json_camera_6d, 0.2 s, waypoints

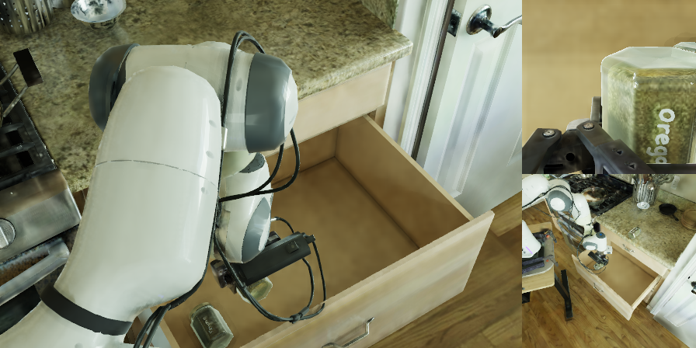R -25 209 1311, 1 69 72, -85 38 -35, 66. Camera 852, 0 -67 -74
{"arm": {"position": [-0.025, 0.209, 1.311], "rotation": [0.521, 0.610, -0.597, -0.854, 0.384, -0.352], "gripper": 0.066}}

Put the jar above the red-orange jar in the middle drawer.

{"arm": {"position": [-0.025, 0.255, 1.378], "rotation": [0.500, 0.647, -0.575, -0.866, 0.373, -0.333], "gripper": 0.026}}
